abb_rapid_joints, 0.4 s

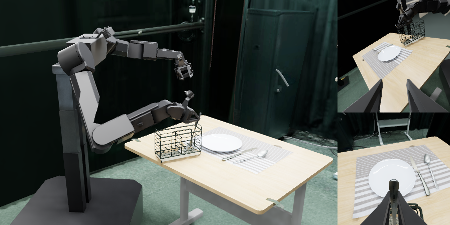R joints -26 29 34 -100 -38 -3 41, 521 -117 173, 76 49 -44, 54 -84 0, 10. L joints 50 -64 -52 65 0 -65 61, 444 372 234, 25 -95 -21, -93 -17 -32, 36. Camera 560 -1767 802, -10 93 -34, 99 10 0
T_ROB_R: MoveAbsJ [-26.3,28.8,33.7,-99.8,-38.4,-2.8,41.0], vmax, fine, tool0;
T_ROB_R: g_MoveTo 10.3;
T_ROB_L: MoveAbsJ [50.2,-64.3,-51.8,64.8,-0.3,-65.1,61.5], vmax, fine, tool0;
T_ROB_L: g_MoveTo 36.0;

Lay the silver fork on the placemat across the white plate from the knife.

T_ROB_R: MoveAbsJ [-27.6,28.6,33.5,-100.9,-38.7,-3.5,42.8], vmax, fine, tool0;
T_ROB_R: g_MoveTo 0.0;
T_ROB_L: g_MoveTo 37.3;
